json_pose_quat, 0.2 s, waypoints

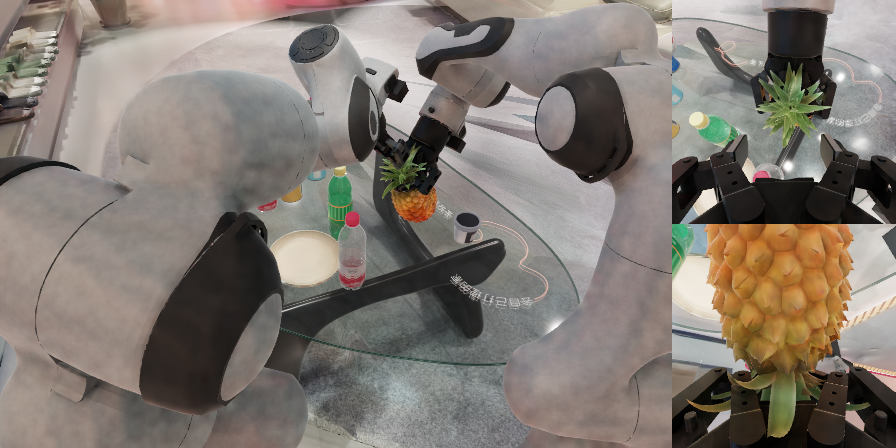R 509 -64 264, -45 51 -73, -75 -66 0, 0. L 468 -18 381, 44 -36 -83, -68 -74 -4, 66. Camera -264 88 879, 74 -1 -68, -4 -100 -2
{"right": {"position": [0.509, -0.064, 0.264], "rotation": [0.150, -0.847, 0.383, 0.336], "gripper": 0.000}, "left": {"position": [0.468, -0.018, 0.381], "rotation": [0.089, 0.888, -0.353, 0.280], "gripper": 0.066}}

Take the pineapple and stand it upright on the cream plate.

{"right": {"position": [0.518, -0.073, 0.259], "rotation": [0.136, -0.858, 0.348, 0.352]}, "left": {"position": [0.483, -0.036, 0.375], "rotation": [0.104, 0.895, -0.328, 0.286], "gripper": 0.067}}
